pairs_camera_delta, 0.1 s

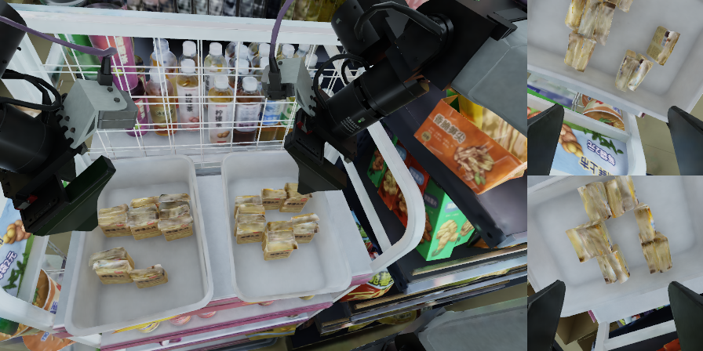R 66 -18 444, -62 40 67, 18 -76 62, 87. L -242 26 373, 27 35 90, 59 68 -44, 87. Camera 566, 15 -59 -80

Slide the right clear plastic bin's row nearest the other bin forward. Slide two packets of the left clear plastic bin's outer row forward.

R: position x=-26 y=+13 z=+10 rotation rx=+3.0 ry=-12.7 rz=-13.0 | L: position x=+51 y=-14 z=+26 rotation rx=+0.6 ry=+13.3 rz=+13.1
